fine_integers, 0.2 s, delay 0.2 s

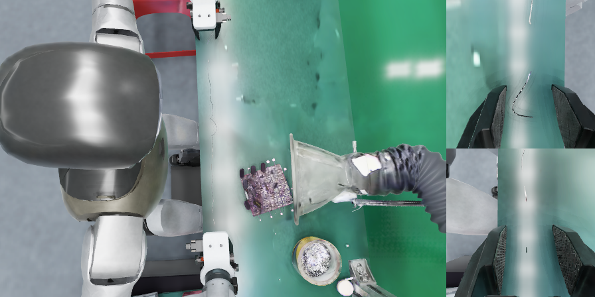R 126 -167 13, -1 57 -82, 100 0 -1, 38. L 128 318 12, 0 -42 -91, -100 1 -1, 37. Camera 147 -83 741, 1 16 -99, 100 -5 0
12556,-16690,1252,-18700,-18652,-5794,3759,12803,31791,1221,19671,-19957,4420,3664

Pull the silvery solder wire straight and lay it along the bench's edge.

12627,-17288,4681,-18638,-18648,-5790,3800,12629,32489,4564,19598,-19949,4362,3800
